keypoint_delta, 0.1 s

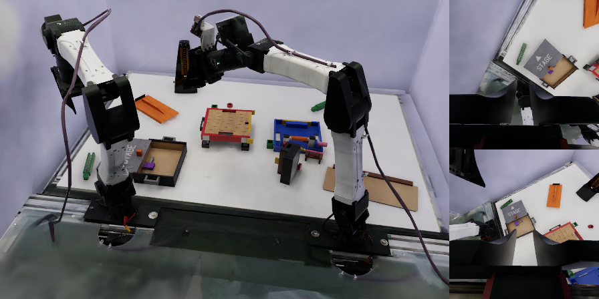R -92 574 1001, -82 41 40, 50 18 84, 39. L -397 618 943, -20 90 38, 89 0 47, 29. Camera 863, 0 63 77, 100 0 0

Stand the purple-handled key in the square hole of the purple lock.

R457521500492492471478479489 L500499500503501500495501495
